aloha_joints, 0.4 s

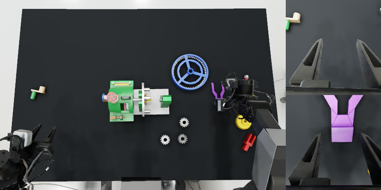R joints -3 100 -82 35 2 -4, 403 -340 37, 19 1 -98, 5 -100 0, 52. L joints 24 51 -34 -3 -32 10, 297 341 190, 78 -12 -62, -15 -99 0, 46. Camera 325 3 853, 14 0 -99, 0 -100 0
[0.426, 0.883, -0.591, -0.057, -0.555, 0.173, 0.49, -0.046, 1.750, -1.435, 0.607, 0.034, -0.074, 0.55]

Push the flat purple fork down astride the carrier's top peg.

[0.426, 0.883, -0.591, -0.057, -0.554, 0.173, 0.49, -0.058, 1.757, -1.418, 0.595, 0.038, -0.077, 0.56]
